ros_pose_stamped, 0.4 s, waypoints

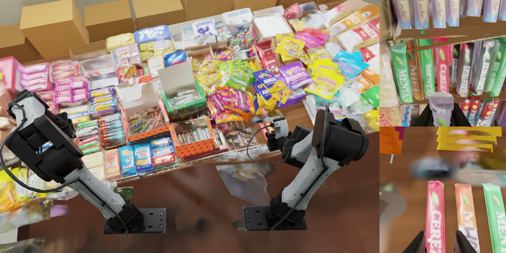R 350 -317 40, 74 17 -65, 25 -97 3, 25. L 316 508 158, 8 -5 -100, 95 29 6, 16. Camera -44 38 922, 45 1 -89, -2 -100 -2
right_pose: {position: {x: 0.3502, y: -0.3166, z: 0.0399}, orientation: {x: -0.901, y: -0.119, z: -0.415, w: 0.038}}
right_gripper: {position: 0.0247}
left_pose: {position: {x: 0.3161, y: 0.5081, z: 0.1579}, orientation: {x: 0.594, y: 0.803, z: 0.003, w: 0.045}}
left_gripper: {position: 0.0156}

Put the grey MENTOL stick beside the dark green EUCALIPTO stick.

right_pose: {position: {x: 0.2787, y: -0.2851, z: 0.1052}, orientation: {x: -0.948, y: -0.058, z: -0.306, w: 0.071}}
right_gripper: {position: 0.0254}
left_pose: {position: {x: 0.3018, y: 0.3758, z: 0.2179}, orientation: {x: 0.668, y: 0.743, z: -0.014, w: 0.031}}
left_gripper: {position: 0.0000}
